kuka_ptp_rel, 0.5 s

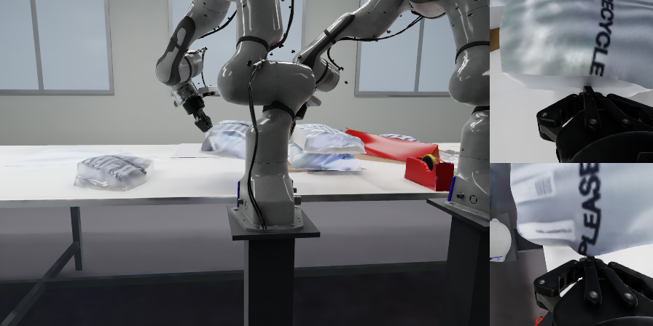R joints 20 22 26 -119 26 142 131, 381 178 134, -23 37 -90, 91 -26 -34, 0. L joints 18 17 8 -117 -28 111 -33, 489 429 155, -11 -50 -86, -96 29 -4, 0. Camera -928 453 323, 98 -10 -19, -10 -99 0

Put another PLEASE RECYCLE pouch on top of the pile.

R: PTP_REL {A1 -7.29, A2 -5.31, A3 -3.04, A4 3.35, A5 -0.72, A6 -13.31, A7 -7.31}
L: PTP_REL {A1 -4.63, A2 -2.52, A3 -3.61, A4 4.54, A5 -2.72, A6 -1.76, A7 -11.59}
